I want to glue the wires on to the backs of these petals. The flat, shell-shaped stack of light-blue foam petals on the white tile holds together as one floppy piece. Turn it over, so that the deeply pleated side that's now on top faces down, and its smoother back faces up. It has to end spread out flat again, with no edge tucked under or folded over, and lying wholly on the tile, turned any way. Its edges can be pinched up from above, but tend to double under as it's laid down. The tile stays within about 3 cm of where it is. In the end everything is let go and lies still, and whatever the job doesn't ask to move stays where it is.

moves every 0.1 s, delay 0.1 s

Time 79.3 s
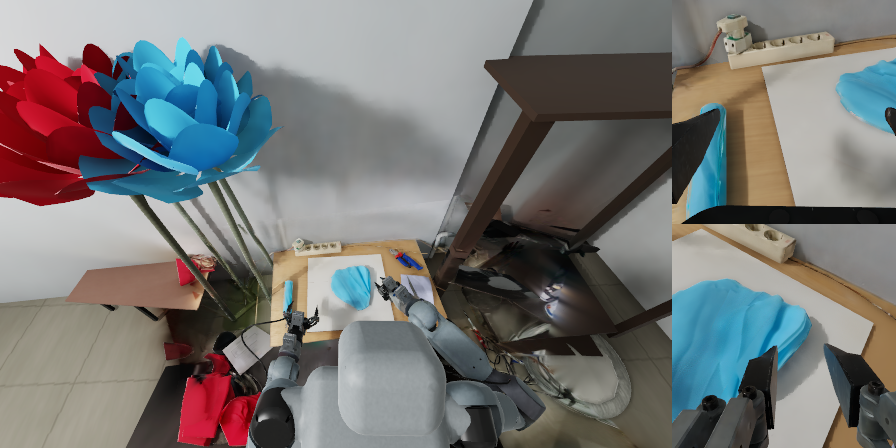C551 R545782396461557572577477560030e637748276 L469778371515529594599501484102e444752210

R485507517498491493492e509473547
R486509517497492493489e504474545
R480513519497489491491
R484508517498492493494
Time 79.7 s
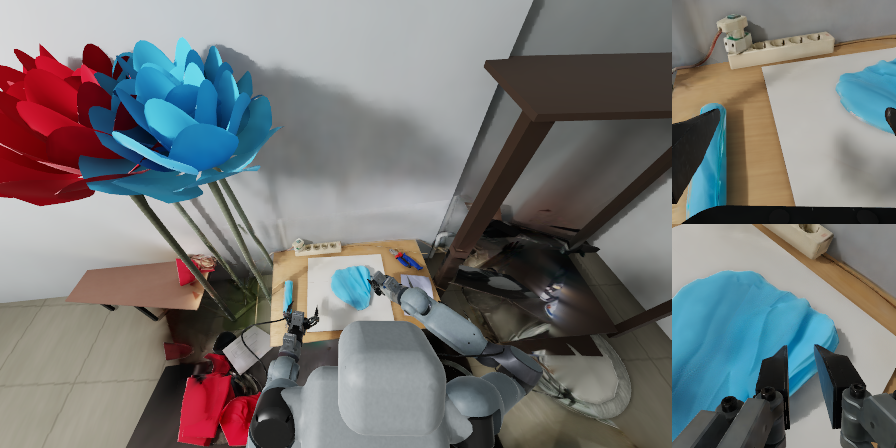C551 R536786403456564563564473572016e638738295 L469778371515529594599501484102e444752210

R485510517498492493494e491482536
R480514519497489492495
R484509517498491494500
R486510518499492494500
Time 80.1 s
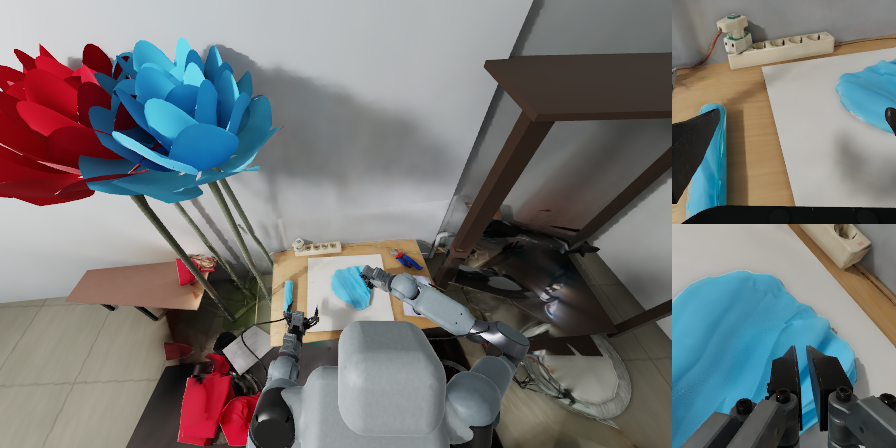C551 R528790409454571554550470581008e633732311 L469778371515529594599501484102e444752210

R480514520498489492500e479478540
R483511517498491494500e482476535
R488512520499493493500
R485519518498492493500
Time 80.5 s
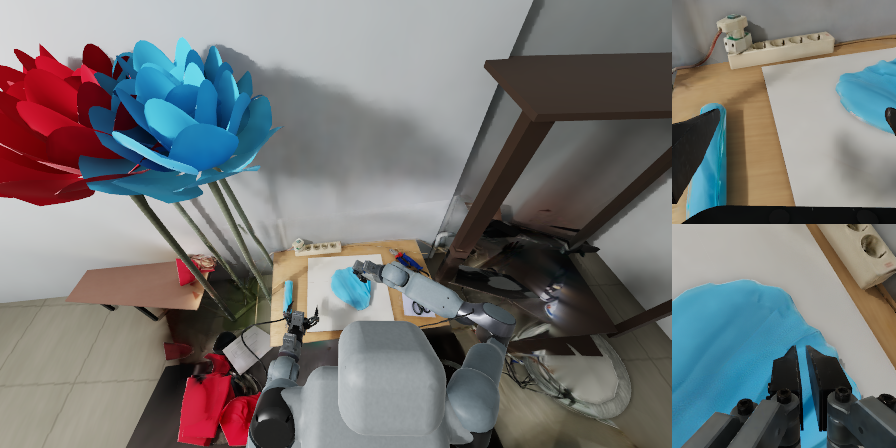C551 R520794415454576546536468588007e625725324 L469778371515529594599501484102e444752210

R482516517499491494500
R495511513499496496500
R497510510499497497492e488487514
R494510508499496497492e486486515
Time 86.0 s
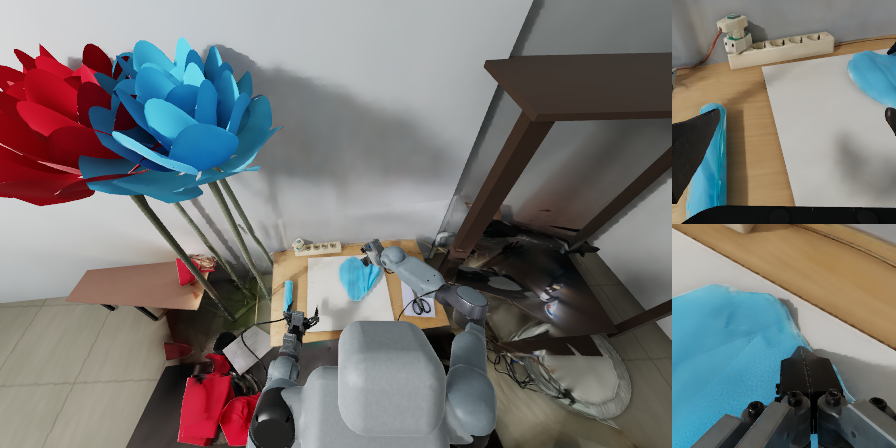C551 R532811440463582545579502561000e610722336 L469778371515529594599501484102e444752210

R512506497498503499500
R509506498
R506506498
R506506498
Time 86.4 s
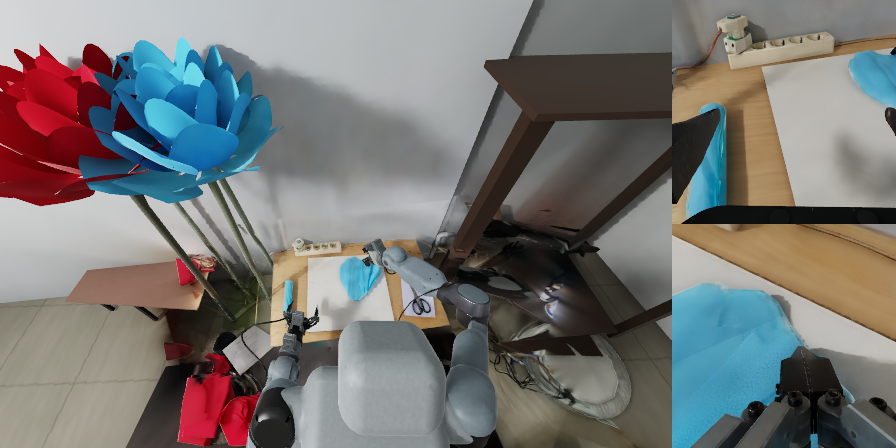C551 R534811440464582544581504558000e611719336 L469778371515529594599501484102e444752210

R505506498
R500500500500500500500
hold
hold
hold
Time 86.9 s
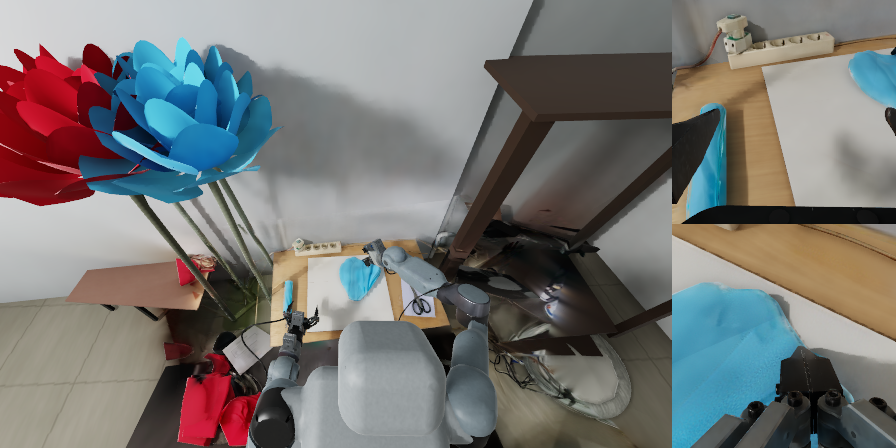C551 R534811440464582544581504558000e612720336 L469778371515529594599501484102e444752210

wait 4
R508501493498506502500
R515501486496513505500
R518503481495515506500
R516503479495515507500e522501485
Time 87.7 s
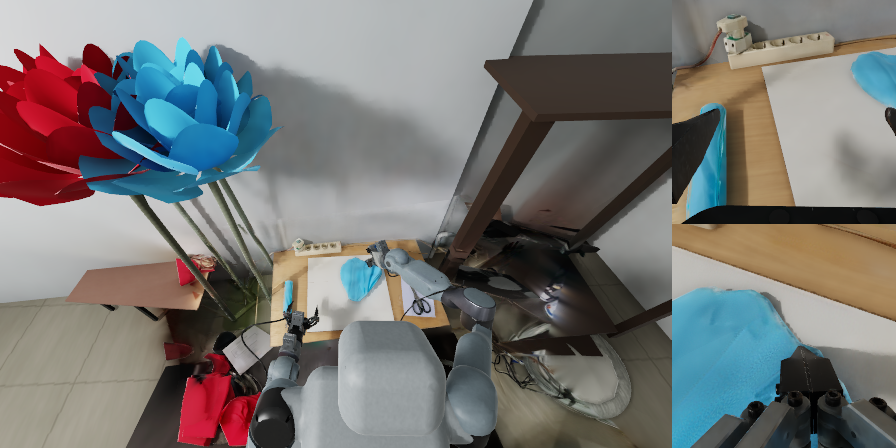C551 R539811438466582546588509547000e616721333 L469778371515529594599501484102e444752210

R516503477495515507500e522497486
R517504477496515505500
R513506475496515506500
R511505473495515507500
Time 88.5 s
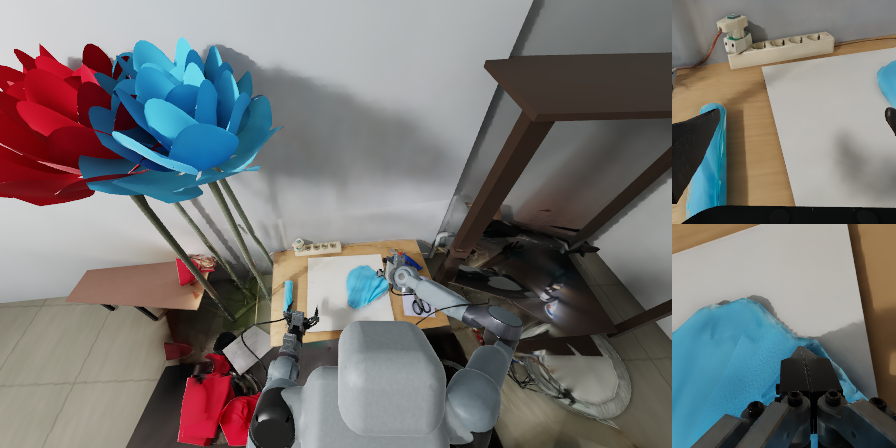C551 R551811421473581551595532500000e631725319 L469778371515529594599501484102e444752210

R500506466495515507500
R499506467495514507500
R497506475497508504500
R495506478497507503500
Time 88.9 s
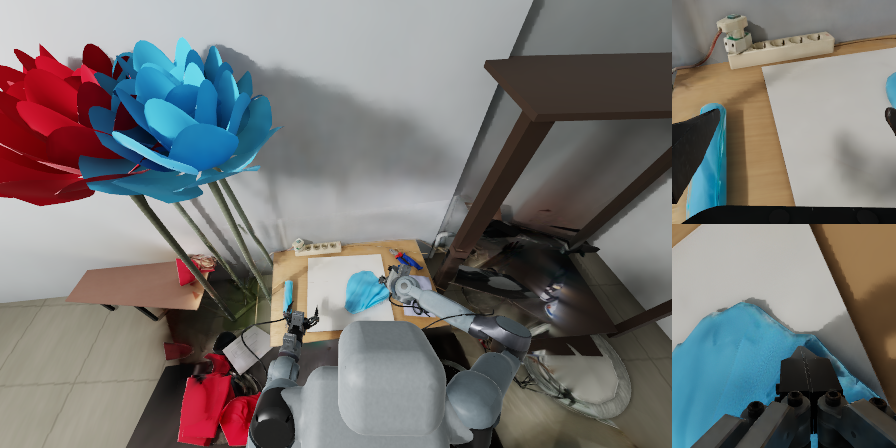C551 R552811411476581553589540478000e635727312 L469778371515529594599501484102e444752210

R494506478496508504500
R494506478497507504500
R495506482497505503500e500511490
R494507485497504503500e498511492
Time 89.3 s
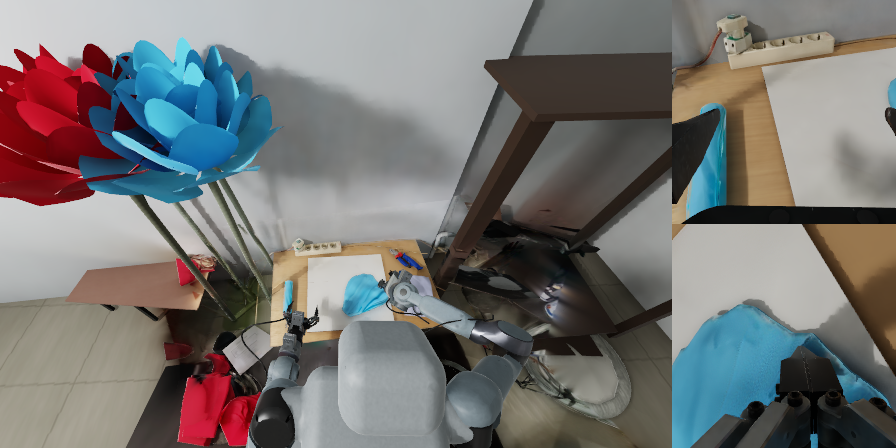C551 R551811406478581554584544468000e636730309 L469778371515529594599501484102e444752210

R493506487497504502500
R492506486497504502500
R491506486497504503500
R491506486497504503500
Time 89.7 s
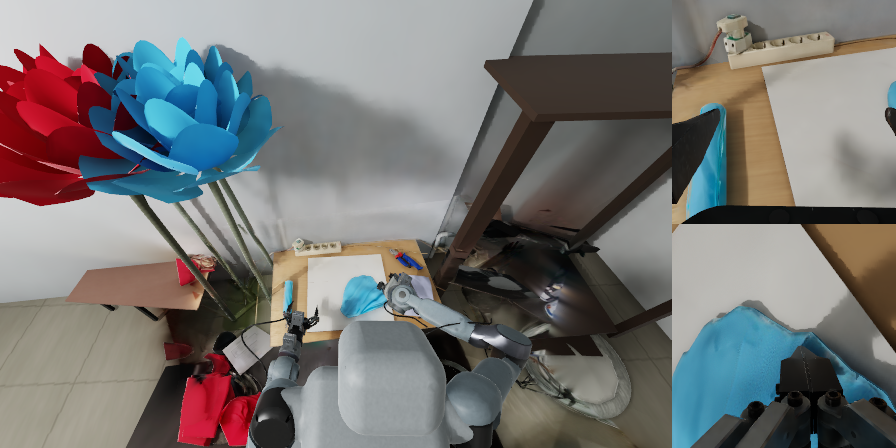C551 R550811403480581555580546462000e636732307 L469778371515529594599501484102e444752210

R492506487498503502500
R493506490
R495506492
R496505492
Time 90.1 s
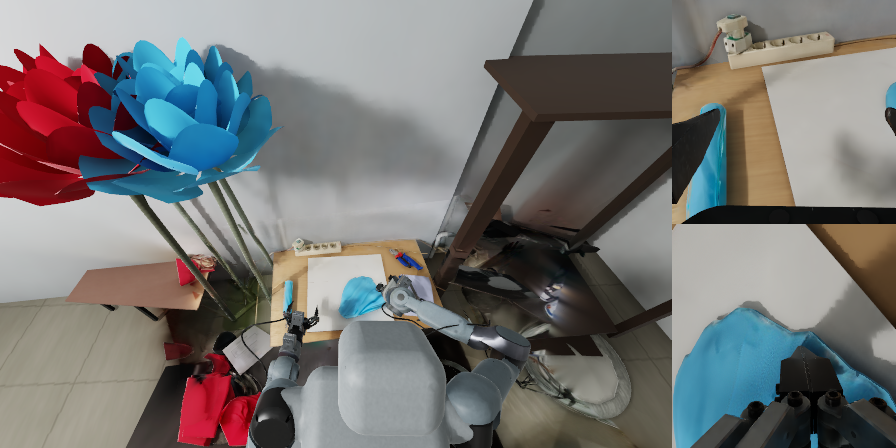C551 R549811402480581555578547459000e635733307 L469778371515529594599501484102e444752210

R496505492
R500500500500500500500
R500500500
hold
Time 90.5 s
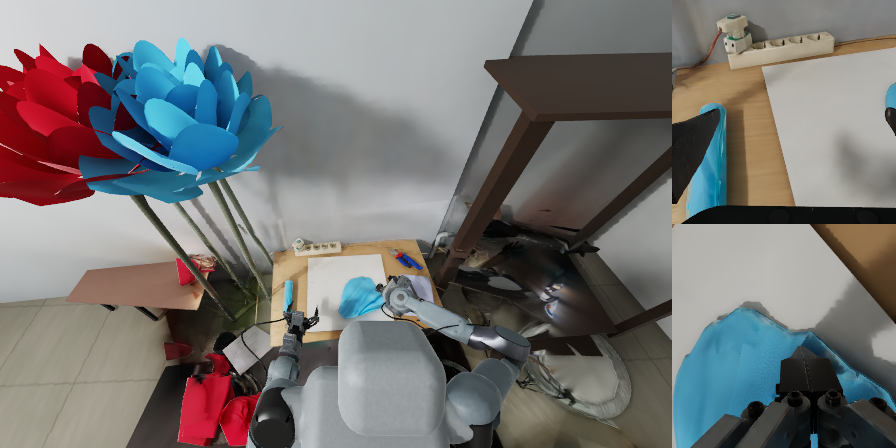C551 R549811401480581555578547459000e635733307 L469778371515529594599501484102e444752210

hold
hold
hold
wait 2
R499494499502493502500
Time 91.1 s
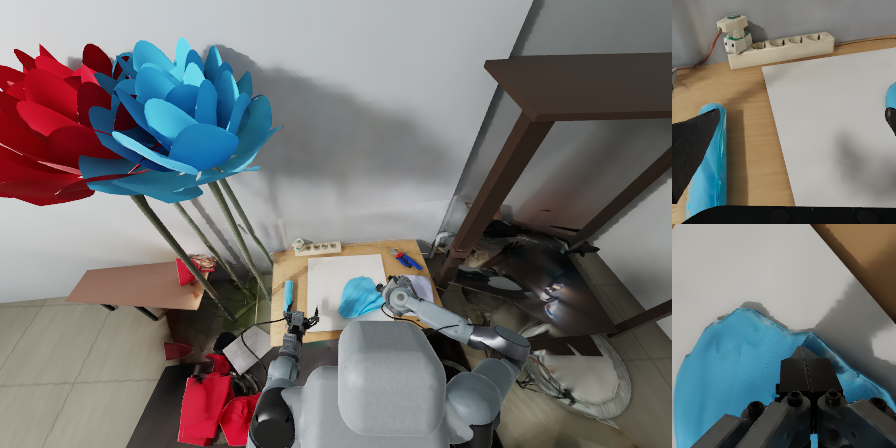C551 R549811401480581555578547459000e636733306 L469778371515529594599501484102e444752210

R499486500505485504500
R502484504506483505520
R502483508506484505520
R504485511507484505532
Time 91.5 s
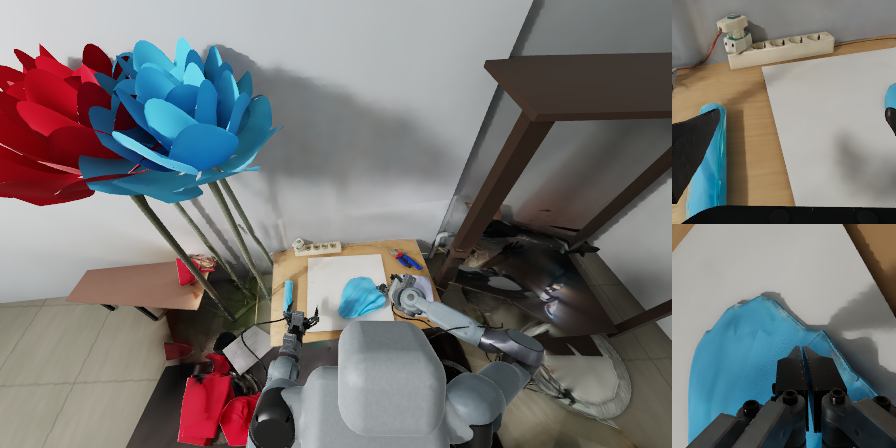C551 R548807401464576554582554479009e641728302 L469778371515529594599501484102e444752210

R505487512507484505521
R506494511506485504512
R505497512506485504500
R505499509504492502500
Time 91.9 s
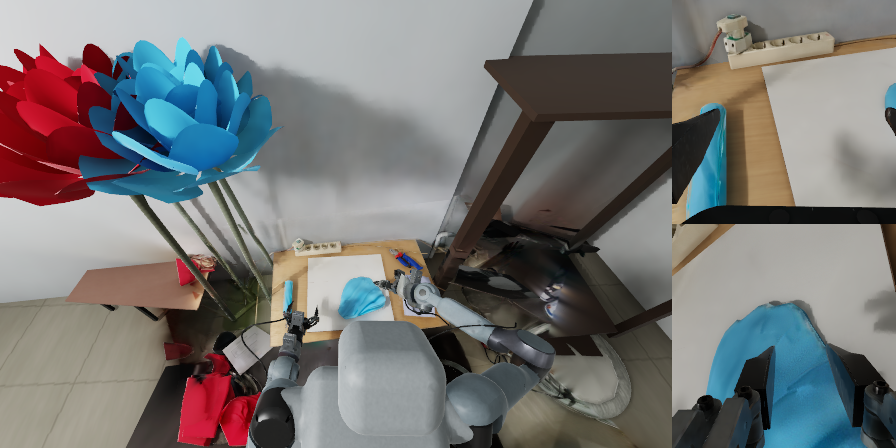C551 R548804404445568549579561505035e645724300 L469778371515529594599501484102e444752210

R506499509504492502500e499501502
R501496508505486504500
R505497510504492503500
R505497509
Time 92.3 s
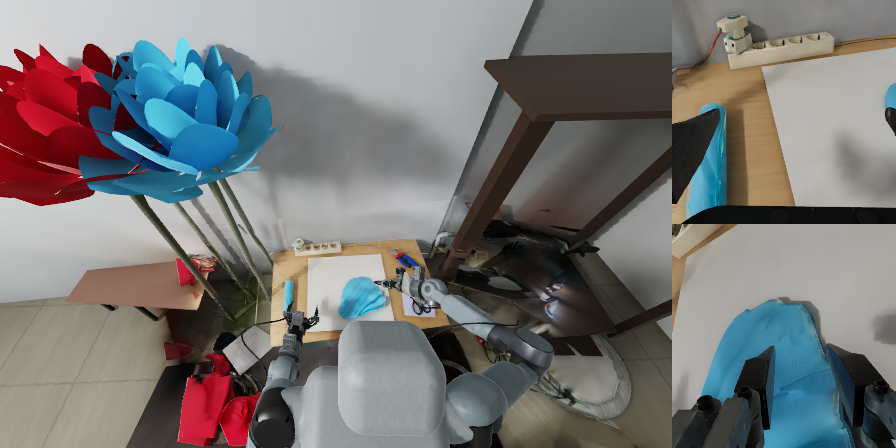C551 R549804405435563543575563521035e644724301 L469778371515529594599501484102e444752210

R500497503
R498497503
R499497503
R499497502
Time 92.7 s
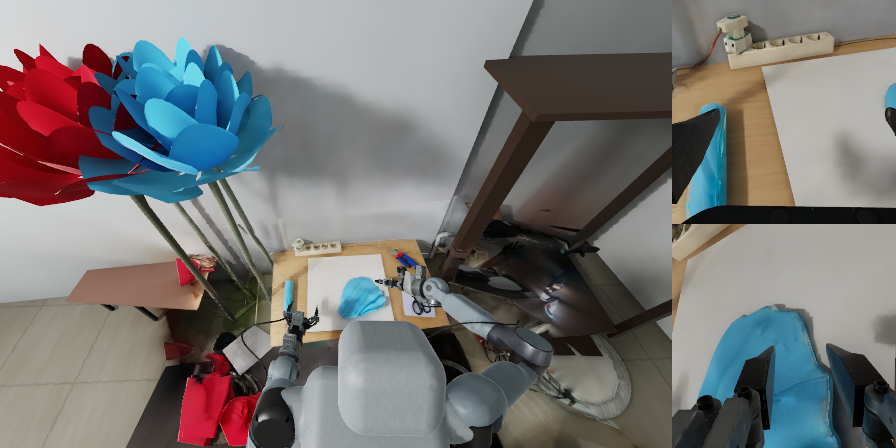C551 R550804406434562543574564522035e644724302 L469778371515529594599501484102e444752210

R500497502
R500498502
R500498501
hold
hold
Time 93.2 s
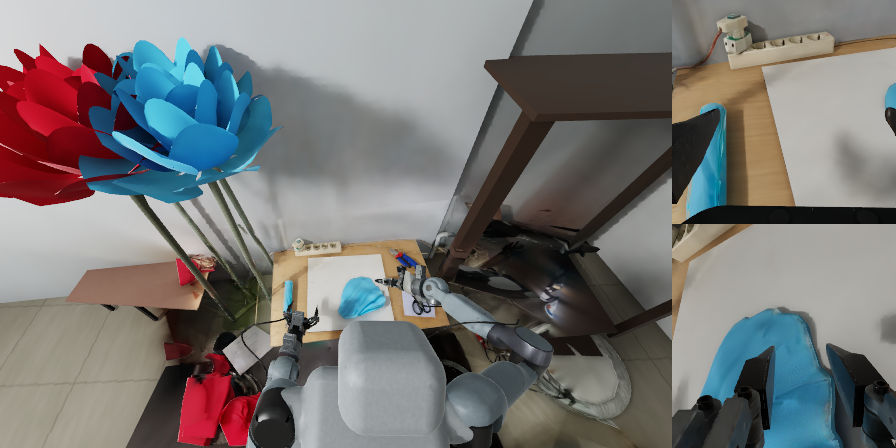C551 R549803407434562543574564522035e644724302 L469778371515529594599501484102e444752210

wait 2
R498502500
R496505500
R496506499
R497508498
R497509497e499497505
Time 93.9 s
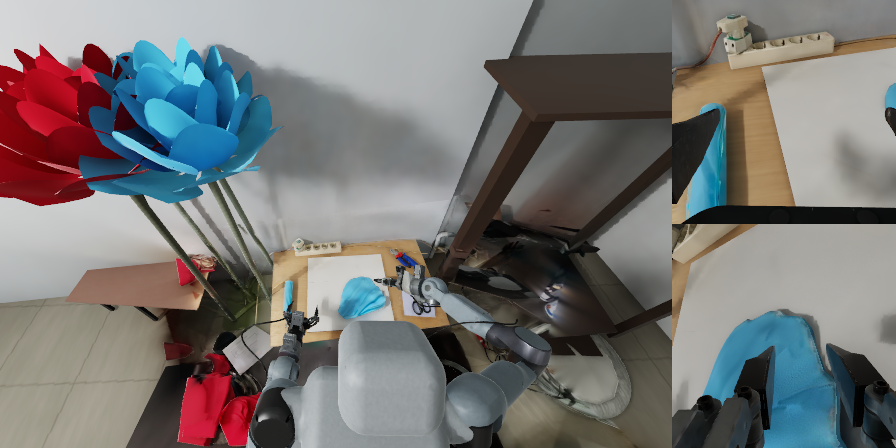C551 R548804407434561544574564522035e643725303 L469778371515529594599501484102e444752210

R497508497e499496506
R497507498
R496506499
R496506497
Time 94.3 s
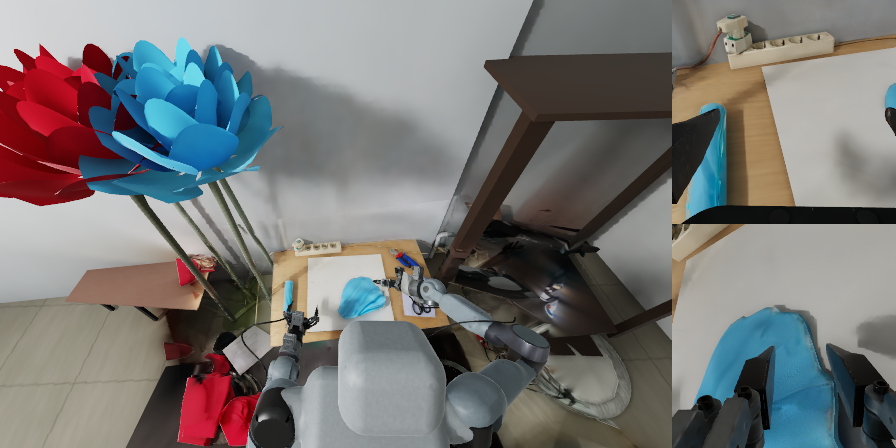C551 R547806407434561544574564522035e643724304 L469778371515529594599501484102e444752210

R498507497
R500509497
R500509498
R500509498e498498505
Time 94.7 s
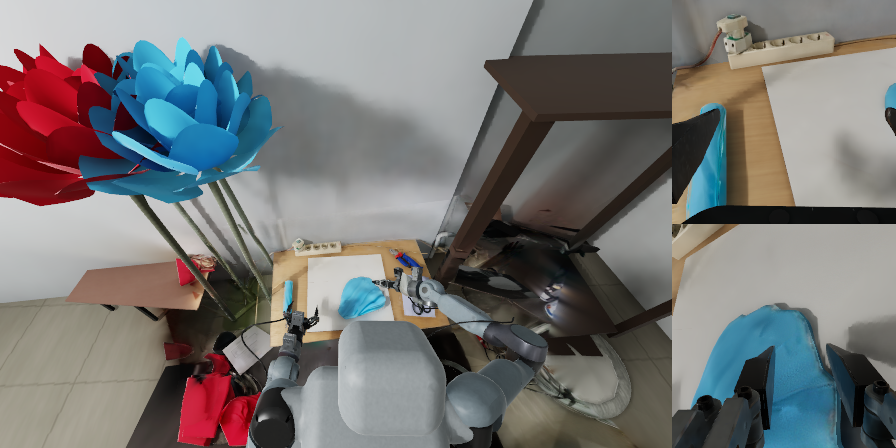C551 R546807407434561544574564522035e642725304 L469778371515529594599501484102e444752210

R499508498e499497505
R500507498
R500507499
R500509498
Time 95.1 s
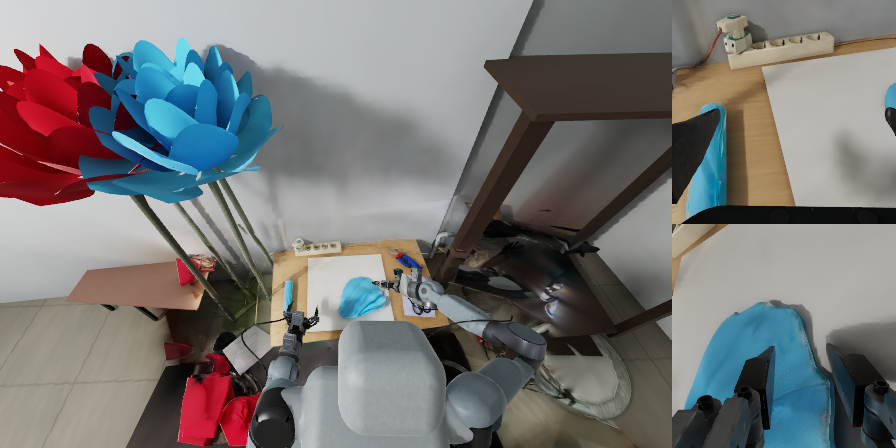C551 R546809407434561544574564522035e642724305 L469778371515529594599501484102e444752210

R500500500500500500500
R500500500
hold
hold
R500503499500500500464
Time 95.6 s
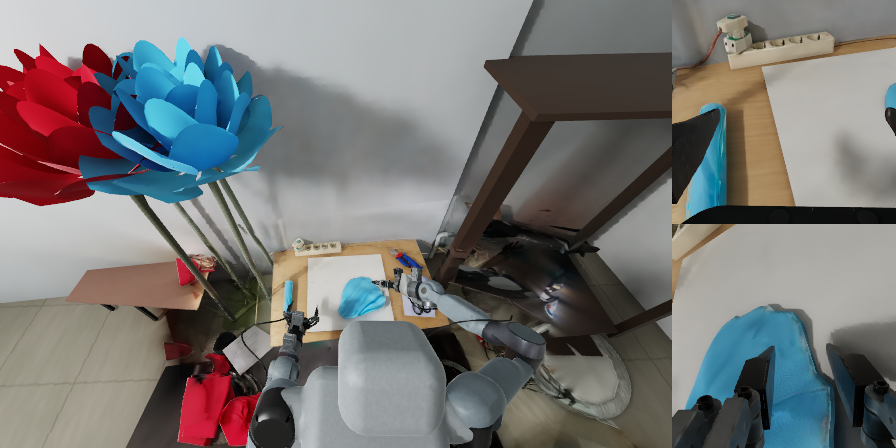C551 R546809408434561544574564523035e642724306 L469778371515529594599501484102e444752210

R500504499500500500464
R499504499500500500476
R499503498500500500493
R500502498500500500493
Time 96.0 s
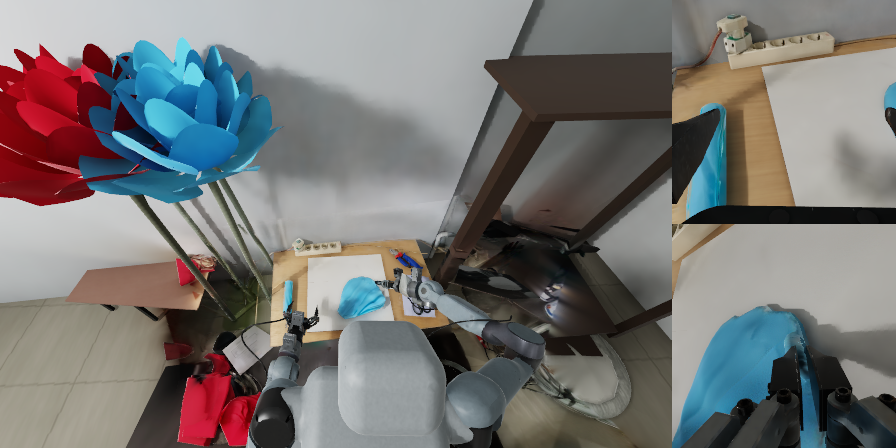C551 R546809408434561544574564523008e642724306 L469778371515529594599501484102e444752210

R500502498499500500493
R500502499
hold
hold
hold
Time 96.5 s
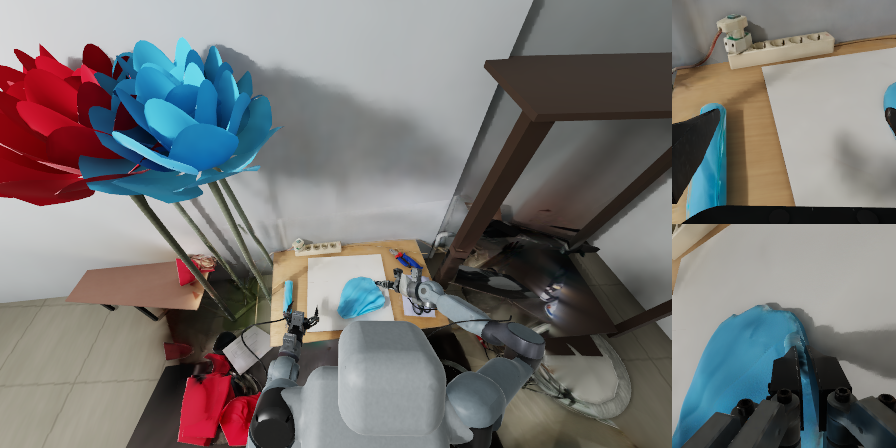C551 R546810408434561544574564522007e642725306 L469778371515529594599501484102e444752210

hold
hold
hold
hold
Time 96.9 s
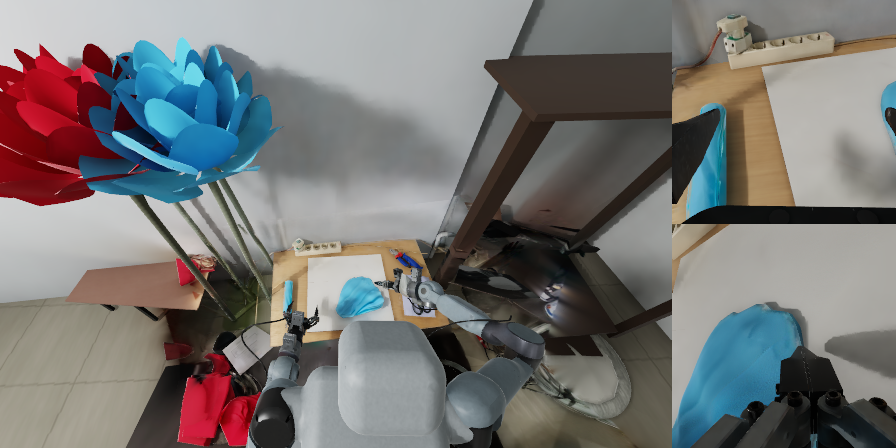C551 R546810408434561544574564522000e642724306 L469778371515529594599501484102e444752210

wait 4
R500495498500502499522
R501490497499505499522
R499486495500503500532
R498486493501500500520
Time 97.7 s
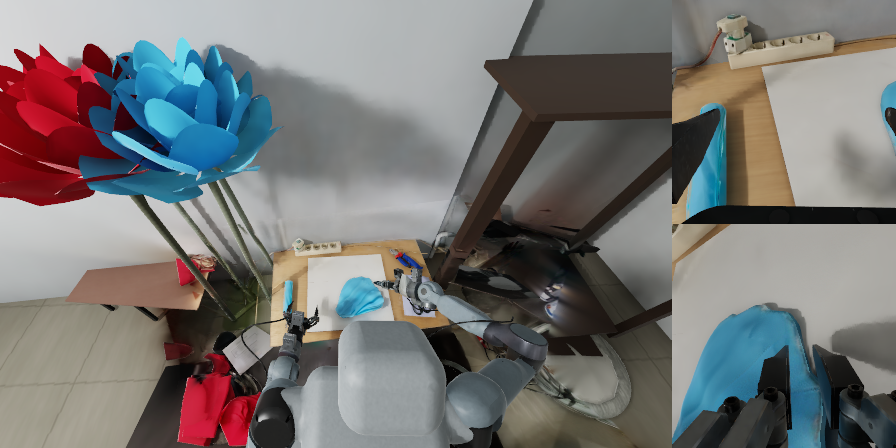C551 R547808407437562546575563518021e643724304 L469778371515529594599501484102e444752210

R499492495501500500511
R500495499
R500498501
R501499502
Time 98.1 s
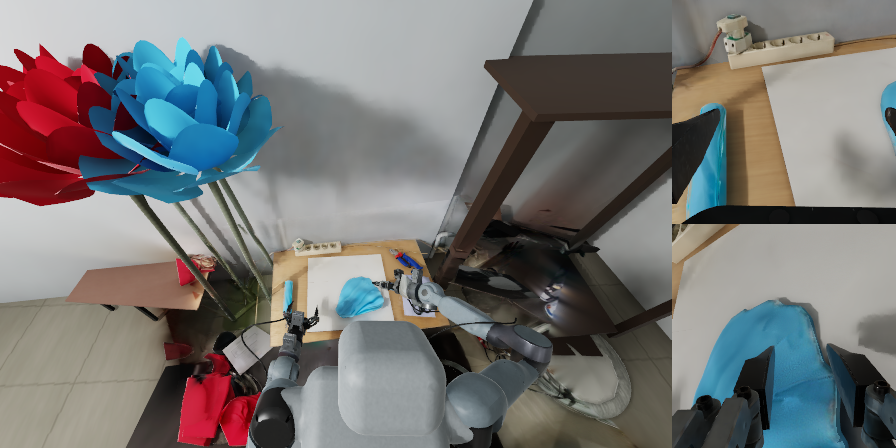C551 R546806405437562546575563519036e644722303 L469778371515529594599501484102e444752210

R501498501
R500498501
hold
hold
hold
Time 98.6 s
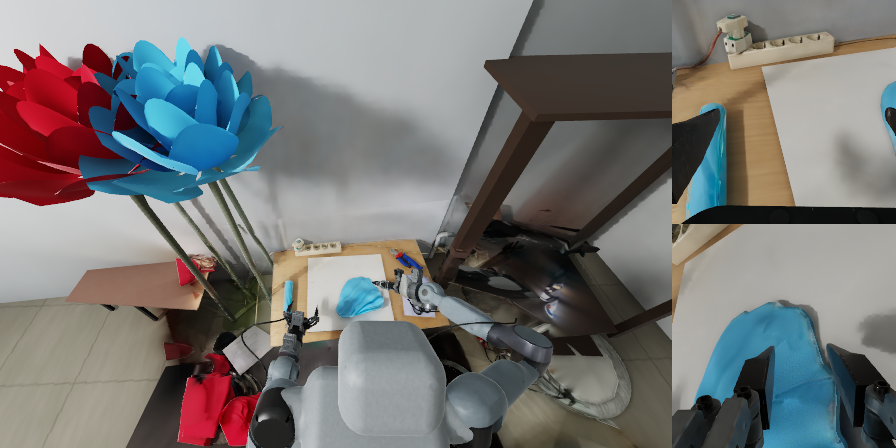C551 R547805405437562546575563519036e644722303 L469778371515529594599501484102e444752210

R499502500
R498505500499501501500
R498507500
R498507500
R499506500
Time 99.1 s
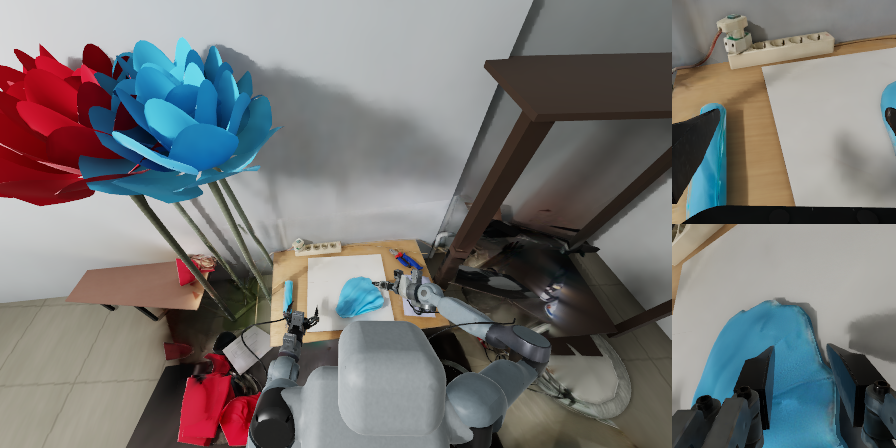C551 R546807405437562546575564518036e644723303 L469778371515529594599501484102e444752210

R499506499
R499506498
R497506496
R497506495
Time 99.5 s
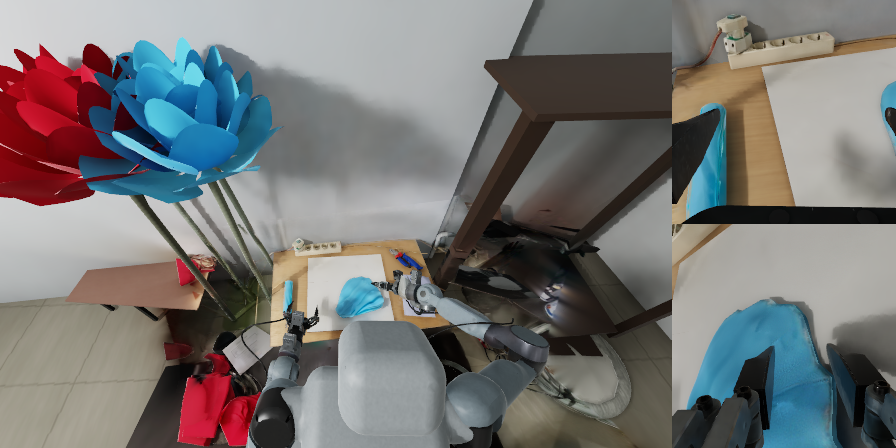C551 R546809405437562547575564517036e643724303 L469778371515529594599501484102e444752210

R497505495
R498506494
R500500500500500500500
hold
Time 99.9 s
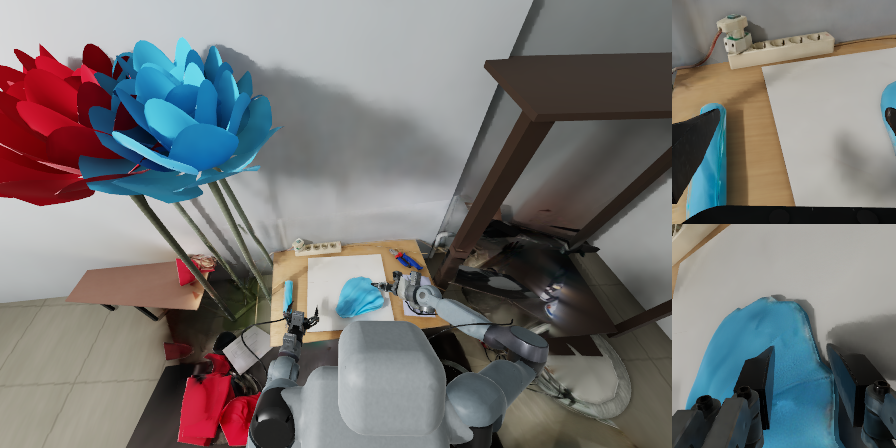C551 R545809405437561547575564518036e643725303 L469778371515529594599501484102e444752210

hold
hold
R499502499500500500464
R499503499500500500464
R499503499500500500476
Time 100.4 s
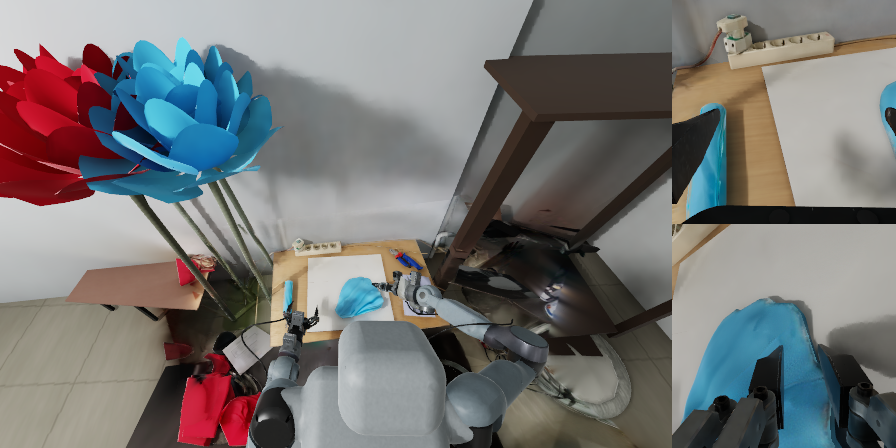C551 R545809405437561547575564518017e643725303 L469778371515529594599501484102e444752210

R499503499500500500490
R499502499500500500490
R500502499500500500490
hold
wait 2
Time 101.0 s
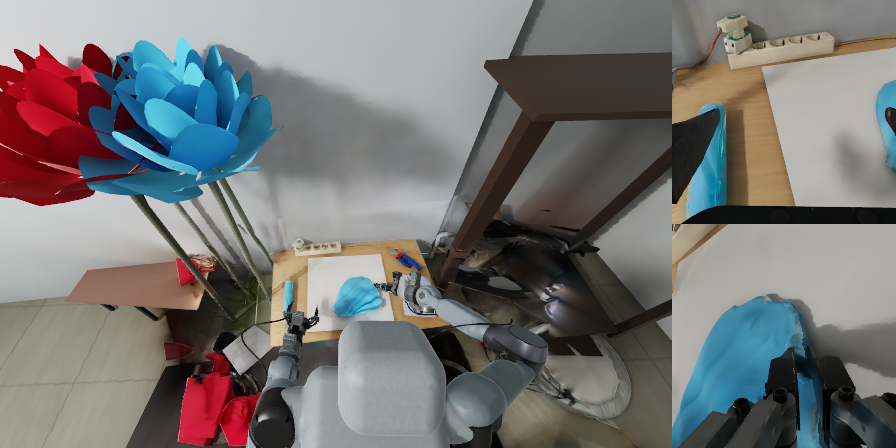C551 R545810405437561548575564517010e643725304 L469778371515529594599501484102e444752210

R490491505503495497490
R480481510506490495490
R474472515508489495490
R476472516509489494490
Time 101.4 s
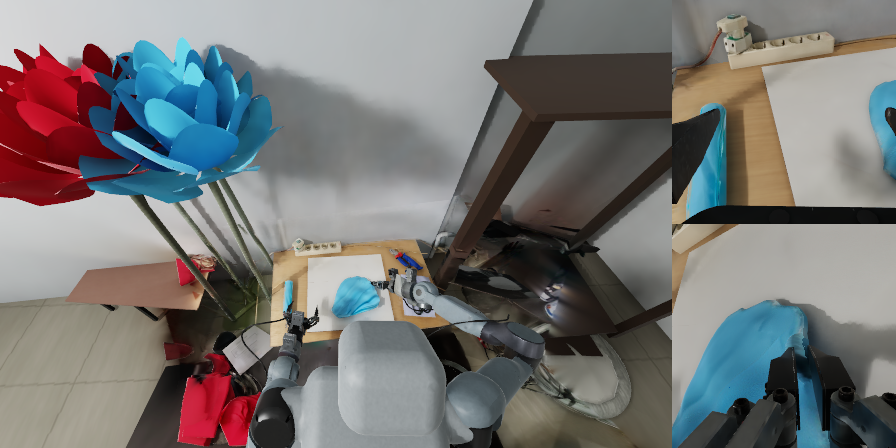C551 R540805407435562545576559528010e641724307 L469778371515529594599501484102e444752210

R475472515509488494490
R474471516509488494490
R474470518510488494490
R472469518510488494491
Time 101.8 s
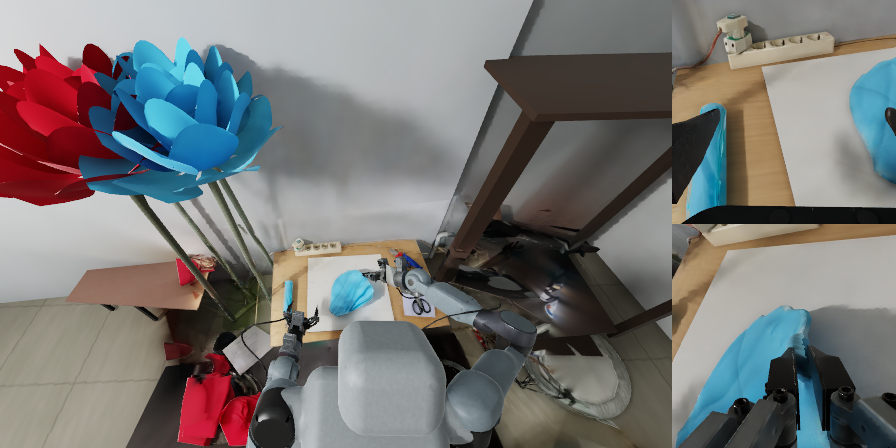C551 R529795413433562542574547548010e636721315 L469778371515529594599501484102e444752210

R472469518510487494491
R471468518510486494491
R473468519511487493491
R473468520511487494491
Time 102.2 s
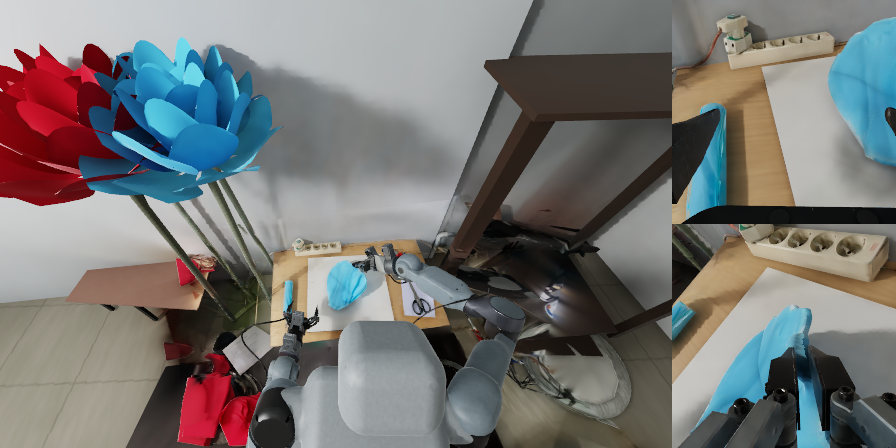C551 R517783419431562537566532568010e629715325 L469778371515529594599501484102e444752210

R470463518510486495491e478470528
R469459518510486495491e475465529
R468455521511485495491
R467457522510485495491
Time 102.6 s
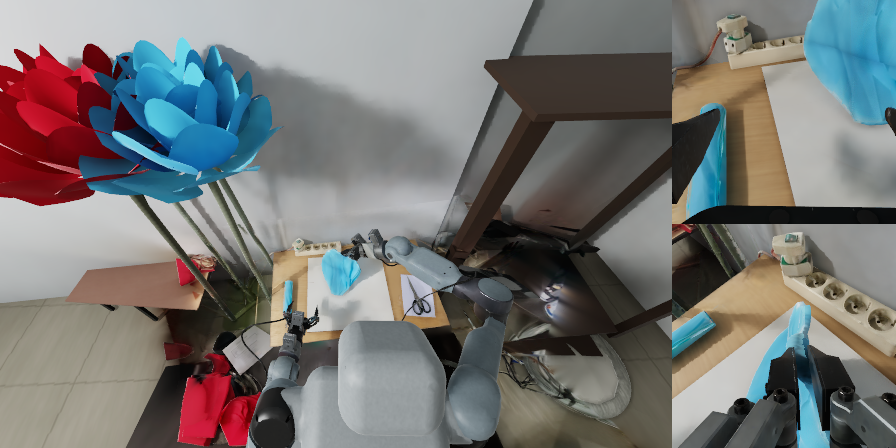C551 R503768425428562531550516585010e619705336 L469778371515529594599501484102e444752210

R469462524510485496491
R470465525510485497491
R478476520509485497491
R482483515509485497491
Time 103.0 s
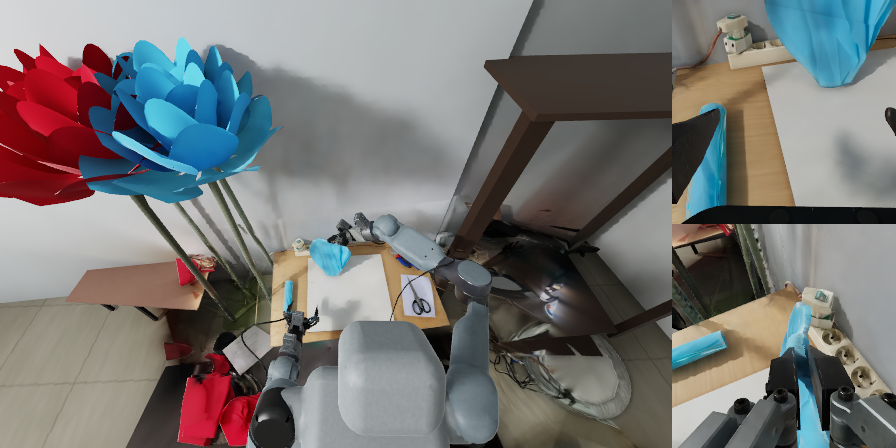C551 R488754431424562521528502596010e603695345 L469778371515529594599501484102e444752210

R490492508510486497491
R494496501510486497491
R504501488511486497491
R510503479512486498491
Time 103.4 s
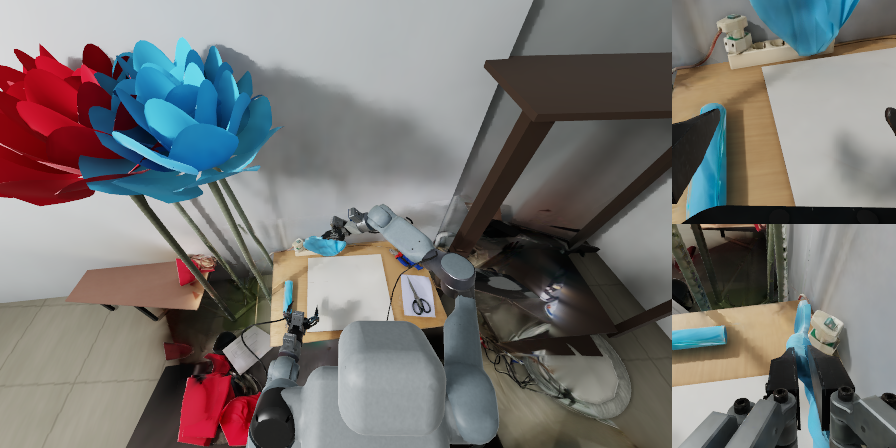C551 R484751432423562512505486599010e594691348 L469778371515529594599501484102e444752210

R516505471510488499491
R516506468509490499491
R515505467509490499491
R515505467509491499491e533504485
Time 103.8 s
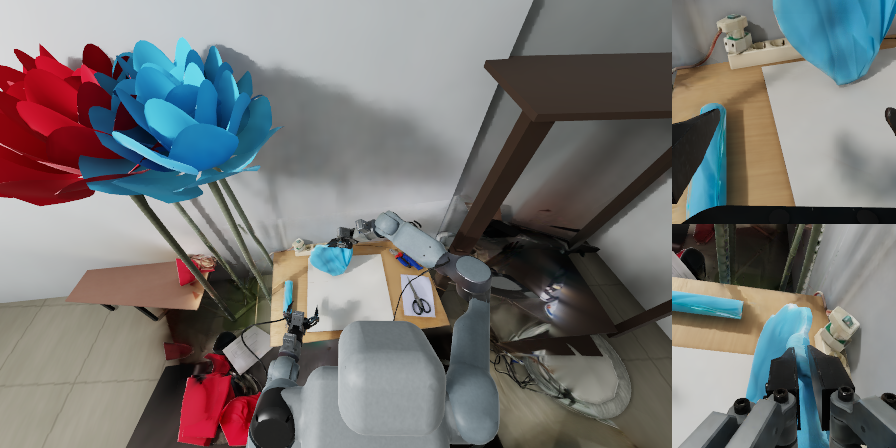C551 R491754422422562509489471595010e605690345 L469778371515529594599501484102e444752210

R516506468509492499491e533506484
R514506469509492500491
R513511470509492500491
R514517471508493499491
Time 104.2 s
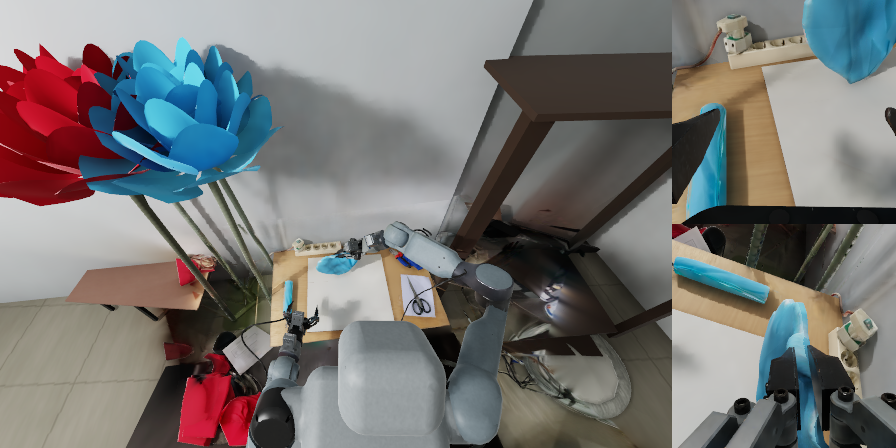C551 R499757411422562509477458588010e618691339 L469778371515529594599501484102e444752210

R514520473507493499491
R512521475508493499491
R512524478508495499491
R511525477507495499491
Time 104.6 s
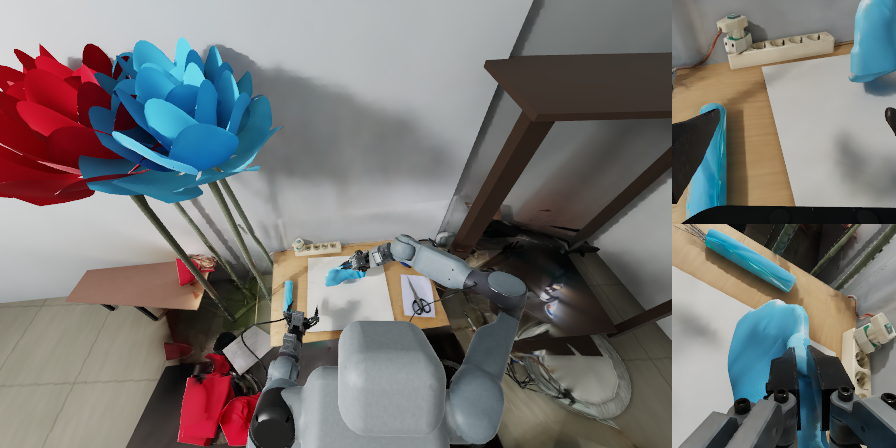C551 R505765401422562510469448579010e626693333 L469778371515529594599501484102e444752210

R511525477508494499491e516513486
R512524478510494499491e516514484
R508518482507496500491
R509513478506495500491
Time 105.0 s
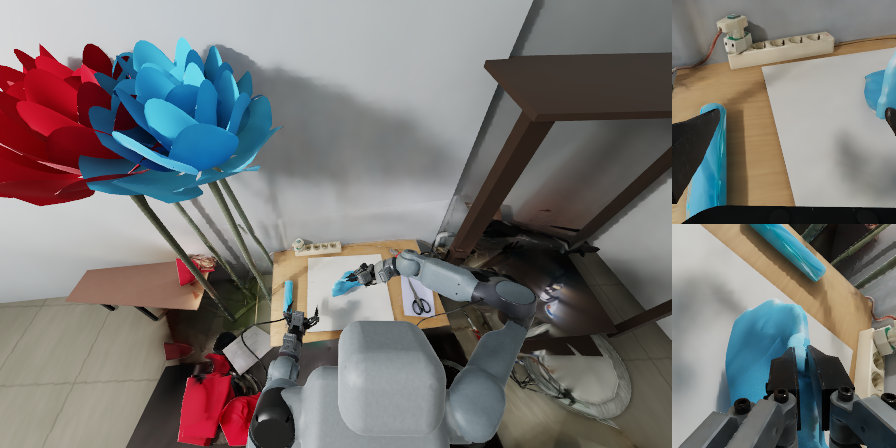C551 R510776393423563512462439569010e633697328 L469778371515529594599501484102e444752210

R514513474508493499491
R514511477506494499491
R512510477503497500491
R514512475503498500491
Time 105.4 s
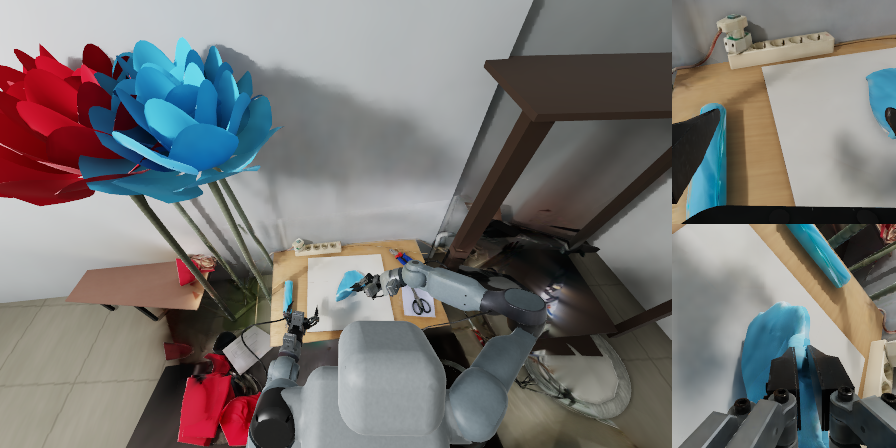C551 R516781385423562512456433560009e638698322 L469778371515529594599501484102e444752210

R515514473
R512517475
R511522478e510513484
R513527477e509515484
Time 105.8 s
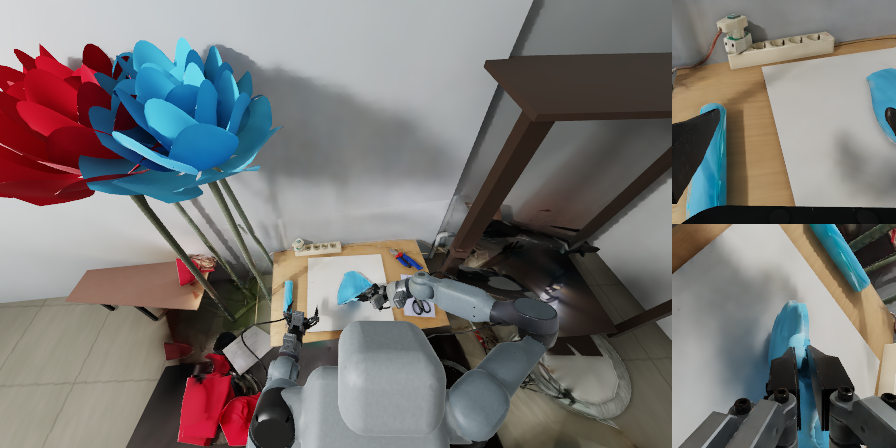C551 R522788376423563513454432557009e643700316 L469778371515529594599501484102e444752210

R507515486
R504515492
R503518494
R504522492
